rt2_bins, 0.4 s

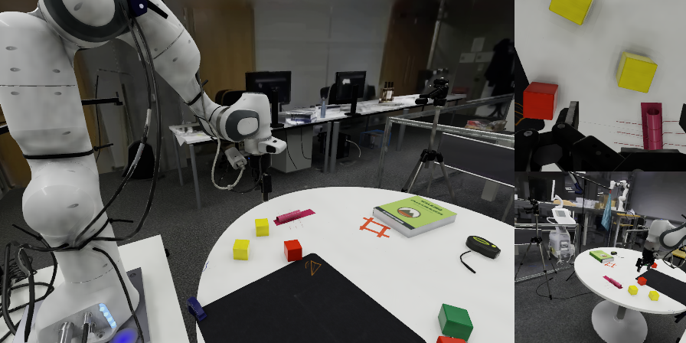R 495 102 175, 0 -1 -100, 20 98 -1, 90. Camera 133 -577 584, 42 82 -38, 88 -47 -3

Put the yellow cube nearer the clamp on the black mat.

0 133 136 96 130 128 113 0
